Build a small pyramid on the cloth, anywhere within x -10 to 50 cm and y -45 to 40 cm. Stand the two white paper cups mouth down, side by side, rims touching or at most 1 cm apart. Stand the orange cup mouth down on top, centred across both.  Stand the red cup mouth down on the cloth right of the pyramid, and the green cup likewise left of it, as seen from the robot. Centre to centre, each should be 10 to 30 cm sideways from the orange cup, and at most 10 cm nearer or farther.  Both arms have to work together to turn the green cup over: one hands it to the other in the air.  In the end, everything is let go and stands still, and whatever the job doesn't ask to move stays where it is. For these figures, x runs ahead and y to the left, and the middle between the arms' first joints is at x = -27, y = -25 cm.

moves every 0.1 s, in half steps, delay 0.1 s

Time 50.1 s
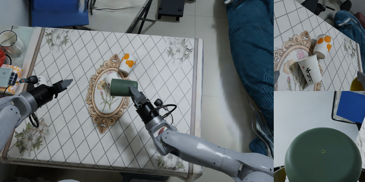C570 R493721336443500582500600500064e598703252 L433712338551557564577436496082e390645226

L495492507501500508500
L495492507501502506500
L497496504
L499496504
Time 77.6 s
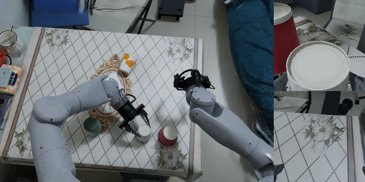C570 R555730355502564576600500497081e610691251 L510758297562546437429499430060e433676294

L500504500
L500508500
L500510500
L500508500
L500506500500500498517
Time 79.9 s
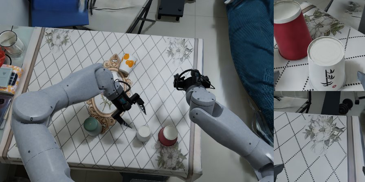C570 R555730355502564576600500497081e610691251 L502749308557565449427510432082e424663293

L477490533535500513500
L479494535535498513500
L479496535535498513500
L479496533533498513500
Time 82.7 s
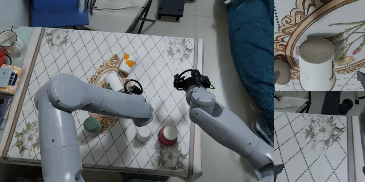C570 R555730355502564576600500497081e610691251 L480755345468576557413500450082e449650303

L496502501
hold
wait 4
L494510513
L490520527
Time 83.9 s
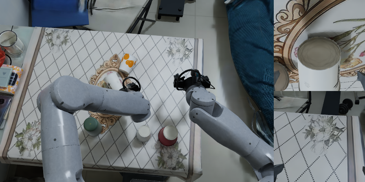C570 R555730355502564576600500497081e610691251 L478760351467575557413500450082e449655303

L492520515
L492518513
L495510507
L497508508
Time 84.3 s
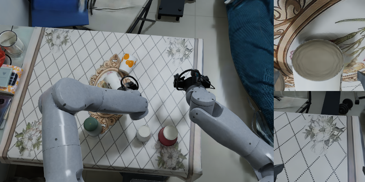C570 R555730355502564576600500497081e610691251 L476764354467575557414500450082e448658302

L497510510
L497508506
L499508506
L499508508
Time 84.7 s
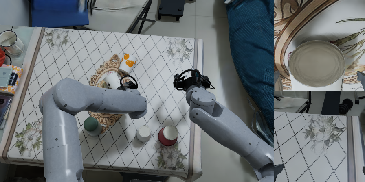C570 R555730355502564576600500497081e610691251 L475766355467575557414500450082e448659302

L499506506
L499506504
L499508506
L499506504
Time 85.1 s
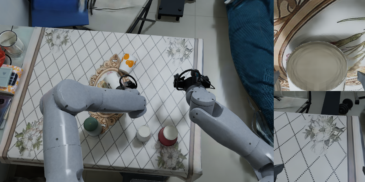C570 R555730355502564576600500497081e610691251 L475767356467575557414500450082e449660302

hold
hold
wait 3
L502500500500500500494
L502500500500500500494
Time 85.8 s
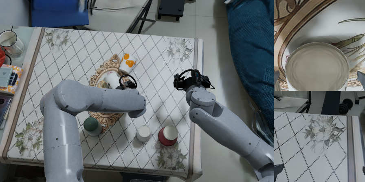C570 R555730355502564576600500497081e610691251 L474768356467575557413500450081e449661302

L500500500500500500488
L500500500500500500488
L500500500500500500488
L500500500500500500488
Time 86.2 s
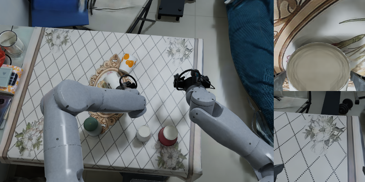C570 R555730355502564576600500497081e610691251 L475768356467575557413500450067e449661302

L500500500500500500488
L500500500500500500488
L500500500500500500494
L500500500500500500494
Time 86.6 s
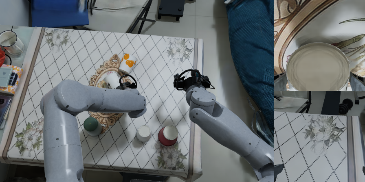C570 R555730355502564576600500497081e610691251 L475768356467575557413500450060e449661302

L501482494498498500494
L502464486496498499504
L507460481493496491500
L508466475488494484500
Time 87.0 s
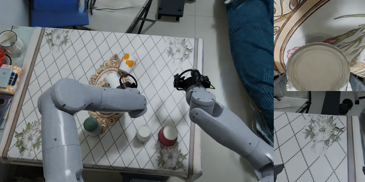C570 R555730355502564576600500497081e610691251 L475765355467576556414500449060e448658302

L506472471481492479500
L508474469477492475500
L508476469480490473500
L509478467480490473500
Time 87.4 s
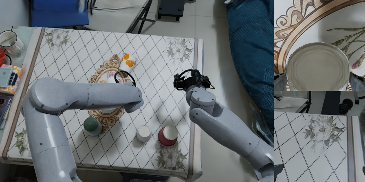C570 R555730355502564576600500497081e610691251 L477759347478588541417505444060e436652299

L509480463478490473500
L507482465477490475500
L509484465479490475500
L509486465479488475500
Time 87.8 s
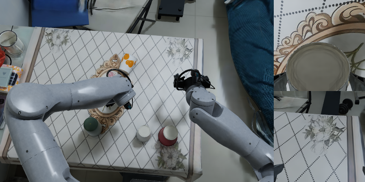C570 R555730355502564576600500497081e610691251 L479756340492596526422510438060e427651295

L509488463478490473500
L509490463478490473500
L508492461477490475500
L510492461477490475500
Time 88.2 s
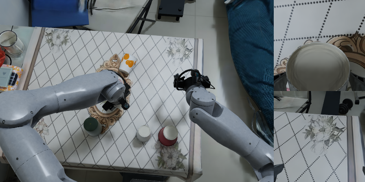C570 R555730355502564576600500497081e610691251 L481754332509599509429513431060e418651290

L508494461477488475500
L507494463477488475500
L507496463477490475500
L507498465477490477500
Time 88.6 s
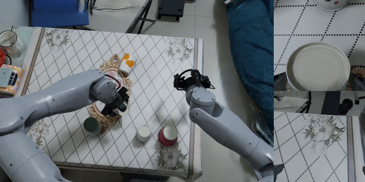C570 R555730355502564576600500497081e610691251 L484752323528596493436513424060e412654285

L505500462477490477500
L505500462477490475500
L505502462477488475500
L505504462477488477500
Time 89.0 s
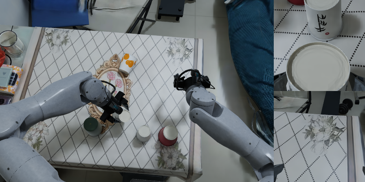C570 R555730355502564576600500497081e610691251 L486752313549585479445511418060e408657280

L505506464475490476500
L504508468475490476500
L502510472477490477500
L502512474477490477500
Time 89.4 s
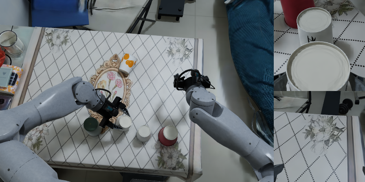C570 R555730355502564576600500497081e610691251 L488752307563571470451506413060e406661278

L501514478480492483500
L503514480486494488500
L504508488493498493500
L499510490
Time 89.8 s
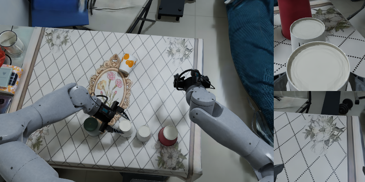C570 R555730355502564576600500497081e610691251 L489754302575557465457501410060e407666277

L503508490
L503508490
L503508492
L503510492
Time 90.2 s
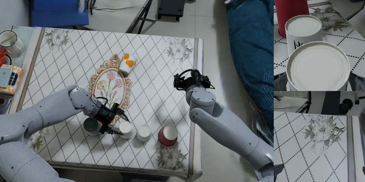C570 R555730355502564576600500497081e610691251 L489756301575556465457501410060e407667277

L501508494
L501508496
L500510500
L500508498
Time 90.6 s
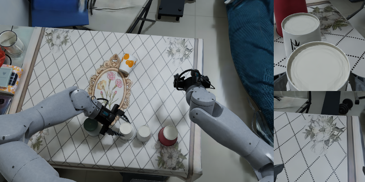C570 R555730355502564576600500497081e610691251 L490757300575556465457501410060e407668277

L500504498
hold
hold
L502504498
L505506497
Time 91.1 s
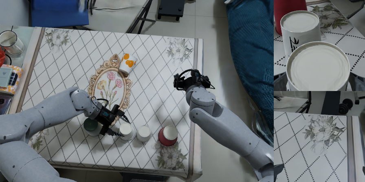C570 R555730355502564576600500497081e610691251 L490758300575556465457500410060e408668278

L505508497
L502508498
L500504498498500500517
L500502500500500500517
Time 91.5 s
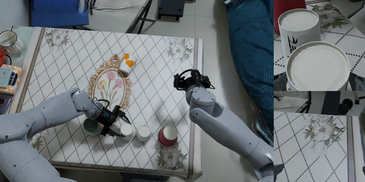C570 R555730355502564576600500497081e610691251 L490759299575556464457500410060e408669278

L500500500500500500510
hold
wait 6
L489474505
L480450511
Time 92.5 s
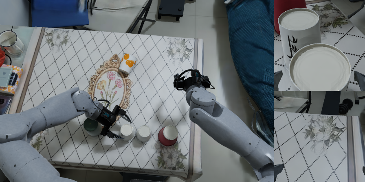C570 R555730355502564576600500497081e610691251 L490759299575556464457500410076e408668278

L477440531506500499507
L478440539510502499507
L481450550520506501500
L484460556530512502500
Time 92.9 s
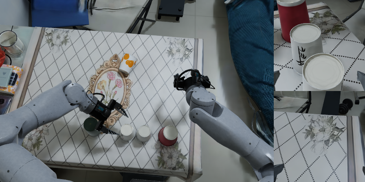C570 R555730355502564576600500497081e610691251 L486749303574556464455502411082e405664276

L489470561534514505500
L491476565536514505500
L494482568536514505500
L496486570536514505500
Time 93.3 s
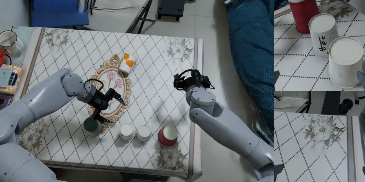C570 R555730355502564576600500497081e610691251 L483743316568568472445523420082e405659276

L498490570536514505500
L498492572536514505500
L498496570535514507500
L500498571535514507500e512508512
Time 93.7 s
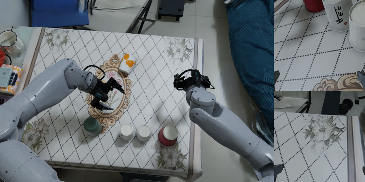C570 R555730355502564576600500497081e610691251 L482742328563575482437537432082e407658279

L502500569535516507500e512510512
L503502567533514507500
L503504565533514509500
L503506565533514509500
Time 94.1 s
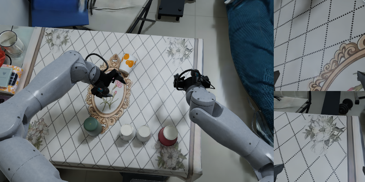C570 R555730355502564576600500497081e610691251 L481743344556583498426549454082e410659282

L503508563533516509500
L502510561531516510500
L505512553531516512500
L505512547531516512500
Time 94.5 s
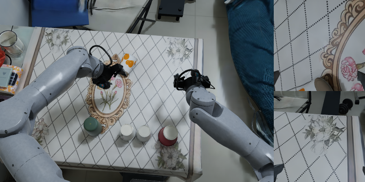C570 R555730355502564576600500497081e610691251 L481745357550586512417551476082e413660285

L504510541531516512500
L503510537531518512500
L506512529526520514500
L507514525526520516500
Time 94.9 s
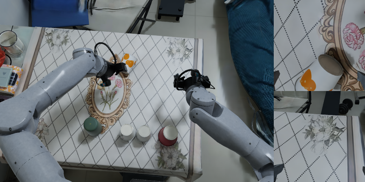C570 R555730355502564576600500497081e610691251 L481747365544586525411546496082e415661287

L507512523526520516500
L506514517524522516500
L505508509513514510500
L503508506511514510500
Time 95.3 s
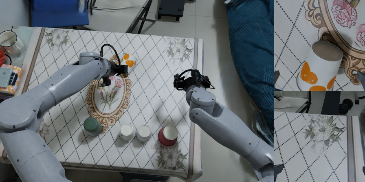C570 R555730355502564576600500497081e610691251 L482750371538585536407533519082e417661288

L503508510518518513500
L503506508513514510500
L505506505511516508500
L505504511515518510500
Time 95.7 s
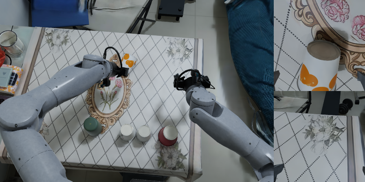C570 R555730355502564576600500497081e610691251 L482751372535585539408524530082e418662289

L501506506511514510500
L505506505507510505500
L503508505507510505500
L501506504504506503500
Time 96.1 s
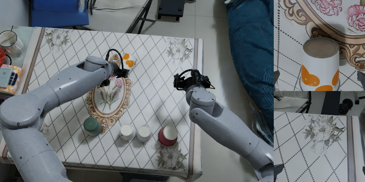C570 R555730355502564576600500497081e610691251 L482753374534584543411515543082e419661290

hold
hold
hold
hold
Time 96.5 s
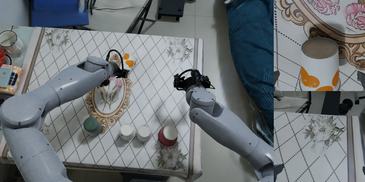C570 R555730355502564576600500497081e610691251 L482753374534583543411514544082e420662290

L507512511
L511526522
L513532520
L510532518500498500500
L510528516
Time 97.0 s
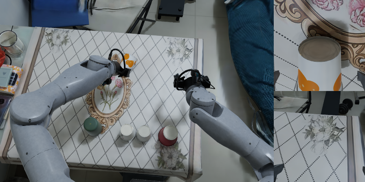C570 R555730355502564576600500497081e610691251 L485758378535583543411514544082e424665293

L510524514
L509522511
L507520509
L503512505
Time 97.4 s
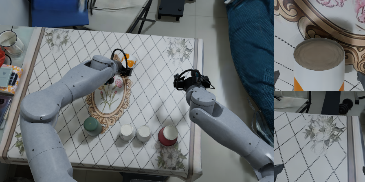C570 R555730355502564576600500497081e610691251 L486763380535583543411515543082e429668295

L503510505
L503512506
L503510505
L503508505
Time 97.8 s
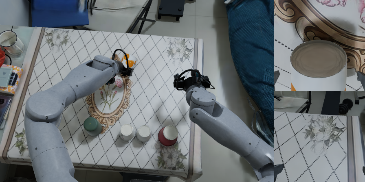C570 R555730355502564576600500497081e610691251 L487765381535583543411514543082e432669295

L503510506
L501508504
L502508502
L503510505
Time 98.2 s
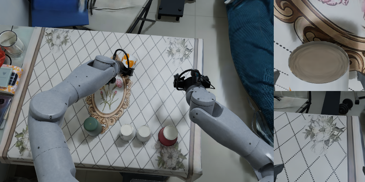C570 R555730355502564576600500497081e610691251 L488766382535583543411514543082e433670296

L504508503
hold
hold
hold
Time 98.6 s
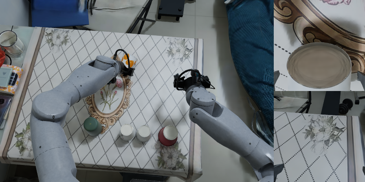C570 R555730355502564576600500497081e610691251 L488767383535583543411514543082e435671296

L498500500500500502494
L500500500500500502494
L500500500500500500488
L500498500500500500488
L498498502502500500488
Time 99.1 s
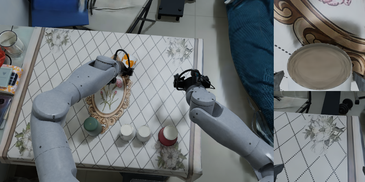C570 R555730355502564576600500497081e610691251 L488768383534583543411514543073e435671296

L498498502502500500488
L498500500500500500488
L500500500500500500488
L500500500500500500494
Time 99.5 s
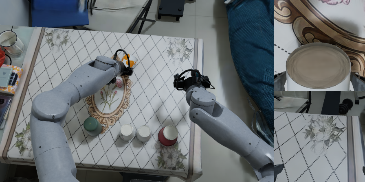C570 R555730355502564576600500497081e610691251 L488767383534583544411514543064e434671296

L500500500500500500494
L501480490498498500494
L503460480498498500504
L506450473491494495500
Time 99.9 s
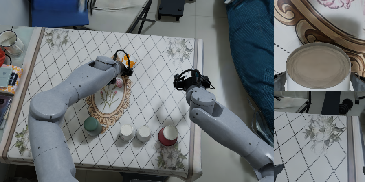C570 R555730355502564576600500497081e610691251 L488765381533584543411514543064e433670296

L507456463481490493500
L508460459475486492500
L510462457473484490500
L510464457473482490500
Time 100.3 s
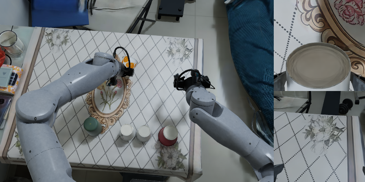C570 R555730355502564576600500497081e610691251 L489757372534588532408524531064e427665294

L508466455471482490500
L509468453471484490500
L506470454471484492500
L509472453471484492500
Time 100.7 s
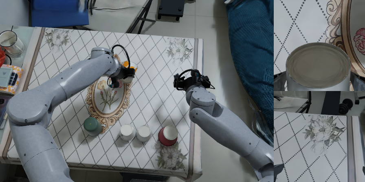C570 R555730355502564576600500497081e610691251 L491751362537592516407535512064e424662293

L509474453473482490500
L507476450471482490500
L507476450471484492500
L507476450471484492500
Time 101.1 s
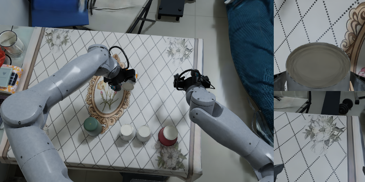C570 R555730355502564576600500497081e610691251 L492747352541591503409541493064e422660292

L507478449471482492500
L505482450471482492500
L505482448471484492500
L505482448471482492500
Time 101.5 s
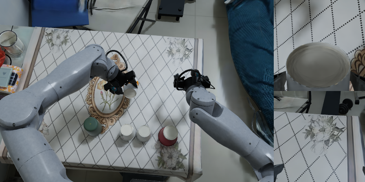C570 R555730355502564576600500497081e610691251 L495742340549586487415543469064e419658290

L505482448471482492500
L506484446471484492500
L506486446469484492500
L506488444469482492500
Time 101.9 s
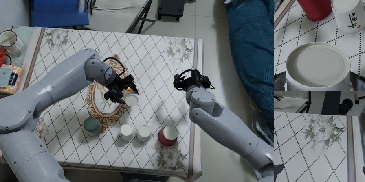C570 R555730355502564576600500497081e610691251 L496737329557578475423540449064e415658287

L504490444469482492500
L504490442469484492500
L506492444469482494500
L505494448469482494500
